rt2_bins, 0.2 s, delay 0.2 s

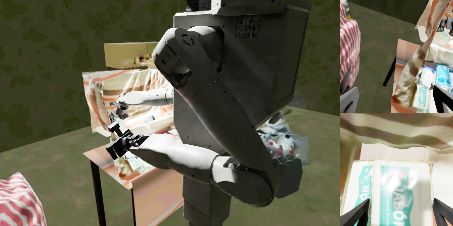R 831 -58 58, 55 0 -83, 0 -100 -1, 77. L 362 234 161, 93 -4 -36, 7 -95 30, 89. Base. Head 0 54. Camera -454 701 644, 66 -67 -34, -71 -71 0

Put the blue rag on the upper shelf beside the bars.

0 119 134 168 132 125 139 35 128 128 128 128 128 128 2 128 128 128 128 128
